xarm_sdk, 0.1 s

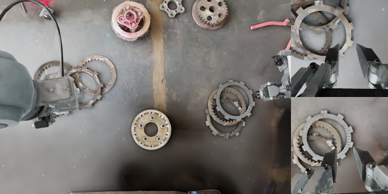R 452 -276 82, 1 0 -100, 36 -93 1, 27. L 292 225 57, 0 0 -100, -92 -40 0, 26. Camera 280 52 699, 15 -6 -99, 23 -97 10
right.set_servo_cartesian([452.0, -276.4, 81.5, 179.7, -0.5, 20.9])
right.set_gripper_position(223)
left.set_servo_cartesian([292.1, 225.2, 57.5, -179.9, 0.0, -66.5])
left.set_gripper_position(215)

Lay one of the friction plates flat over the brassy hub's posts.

right.set_servo_cartesian([452.1, -276.2, 81.5, 179.6, -0.5, 20.9])
right.set_gripper_position(212)
left.set_servo_cartesian([290.6, 223.6, 50.3, -180.0, 0.0, -65.9])
left.set_gripper_position(209)
